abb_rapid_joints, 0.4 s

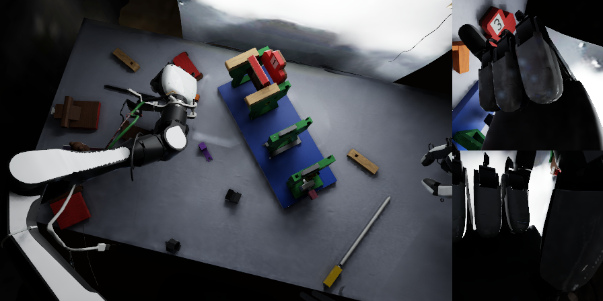R joints -84 -45 88 1 73 -7, 446 -356 143, -11 77 -63, -95 -27 -16, 26, tips 44 100 71, 47 47 76, 26 78 11, 41 75 -2, 54 74 -18. L joints 38 -67 68 98 49 -26, 496 292 51, 4 -2 -100, 100 0 4, 27, tips 39 -98 75, 40 -44 78, 23 -72 15, 36 -75 1, 52 -72 -12. Camera 174 47 985, 24 6 -97, 25 -97 0
T_ROB_R: MoveAbsJ [-84.3,-45.4,87.8,1.2,72.8,-7.0], vmax, fine, tool0;
T_ROB_R: g_MoveTo 26.0;
T_ROB_R: Set_thumb [43.8,99.7,70.6];
T_ROB_R: Set_index [47.3,47.2,75.9];
T_ROB_R: Set_middle [25.6,77.5,10.6];
T_ROB_R: Set_ring [41.0,74.8,-2.4];
T_ROB_R: Set_little [54.0,73.6,-18.2];
T_ROB_L: MoveAbsJ [37.7,-67.4,68.1,97.6,49.2,-26.4], vmax, fine, tool0;
T_ROB_L: g_MoveTo 27.1;
T_ROB_L: Set_thumb [39.4,-97.5,75.2];
T_ROB_L: Set_index [39.8,-43.9,77.7];
T_ROB_L: Set_middle [23.4,-72.4,14.5];
T_ROB_L: Set_ring [36.4,-74.7,0.7];
T_ROB_L: Set_little [52.5,-72.3,-11.8];

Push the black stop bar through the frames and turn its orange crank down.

T_ROB_R: g_MoveTo 31.4;
T_ROB_R: Set_thumb [43.8,99.0,70.5];
T_ROB_R: Set_index [47.3,47.3,75.9];
T_ROB_L: MoveAbsJ [34.9,-74.4,75.1,95.3,48.6,-22.6], vmax, fine, tool0;
T_ROB_L: g_MoveTo 33.2;
T_ROB_L: Set_index [39.8,-44.1,77.6];
